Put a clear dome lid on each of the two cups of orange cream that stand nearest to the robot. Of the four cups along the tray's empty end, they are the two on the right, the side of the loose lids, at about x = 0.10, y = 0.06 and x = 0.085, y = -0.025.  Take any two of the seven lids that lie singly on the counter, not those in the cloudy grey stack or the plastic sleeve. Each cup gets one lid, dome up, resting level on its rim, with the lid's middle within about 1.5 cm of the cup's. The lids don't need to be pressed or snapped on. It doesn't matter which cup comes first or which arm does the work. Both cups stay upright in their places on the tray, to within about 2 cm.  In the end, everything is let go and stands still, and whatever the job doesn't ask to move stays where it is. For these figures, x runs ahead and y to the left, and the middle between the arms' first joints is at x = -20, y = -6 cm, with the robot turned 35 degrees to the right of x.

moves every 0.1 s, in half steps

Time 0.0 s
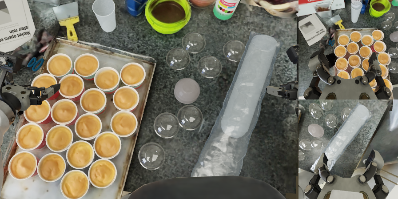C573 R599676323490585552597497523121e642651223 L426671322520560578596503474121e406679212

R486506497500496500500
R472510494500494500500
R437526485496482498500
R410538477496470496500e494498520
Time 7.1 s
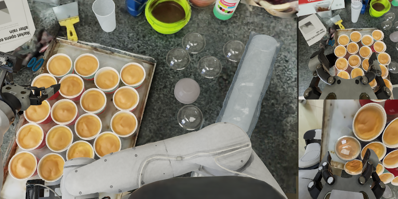C573 R444709250469595501494497600105e545644270 L426671322520560578596503474121e406679212

R523452510502500502510
R547440520
R585456537
R613476549e615472537
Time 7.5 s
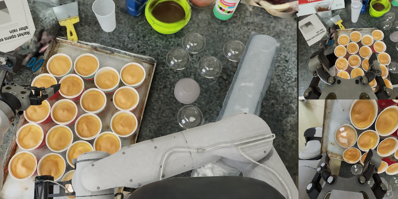C573 R456701253468595501493497600110e556640275 L426671322520560578596503474121e406679212

R630500556e632476530
R632512560
R632530554
R628538552
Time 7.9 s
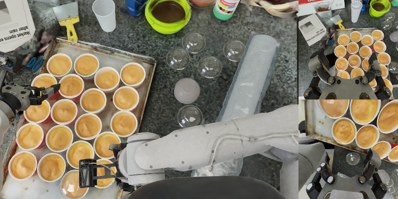C573 R478703263467594501493496600110e579638278 L426671322520560578596503474121e406679212

R617548545
R603554540
R580552528
R561546519
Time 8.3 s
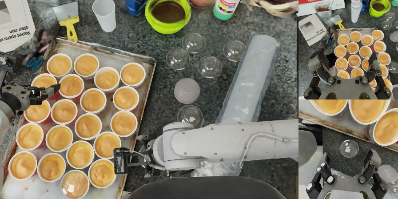C573 R498713271468595502494496600110e599640274 L426671322520560578596503474121e406679212

R539532509
R526520506
R512508501
R504504498
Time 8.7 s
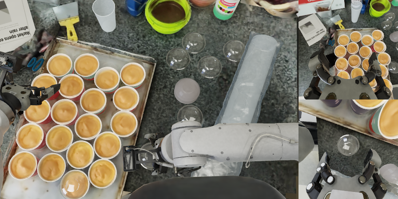C573 R503717273468595502494496600110e604642272 L426671322520560578596503474121e406679212

hold
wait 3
R500514502
R498530504
R500544504
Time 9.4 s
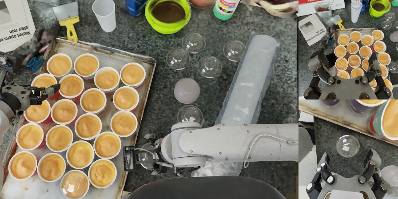C573 R503721273467595502494496600110e604643271 L426671322520560578596503474121e406679212

R500550502
R500538500498500498492
R500524498498500498492
R498510500500500500460
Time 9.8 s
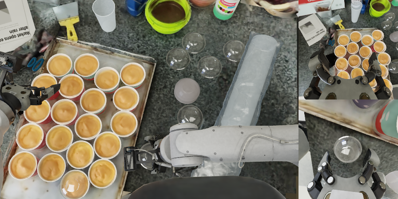C573 R503728273468595501494497600098e602646271 L426671322520560578596503474121e406679212

R500504500500500500460
R500500502500500500468
R500500502500500500485
R500486502500500500485
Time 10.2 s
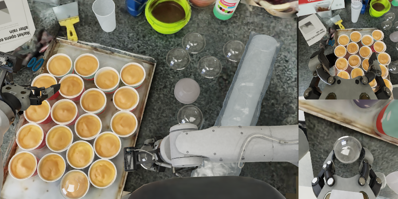C573 R503728273468595501494497600075e602646271 L426671322520560578596503474121e406679212

R500472502500500500485
R494436502
R490408501
R464396493e479472514
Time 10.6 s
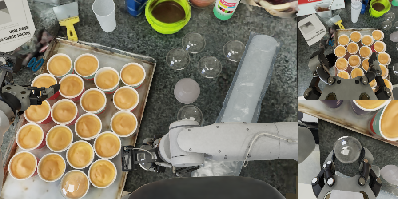C573 R502715272469595500495498600075e601641273 L426671322520560578596503474121e406679212

R443398486e454474521
R406430465
R383462457
R384490449
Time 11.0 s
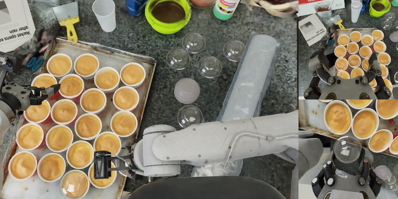C573 R484704266468595502495497600075e586639277 L426671322520560578596503474121e406679212

R389502451
R411512461
R430516467
R456514478
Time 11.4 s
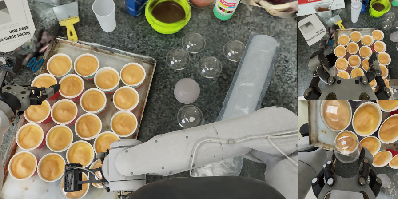C573 R468706259468595501494497600075e569640278 L426671322520560578596503474121e406679212

R471512486e468492498
R486506495e484488499
hold
hold
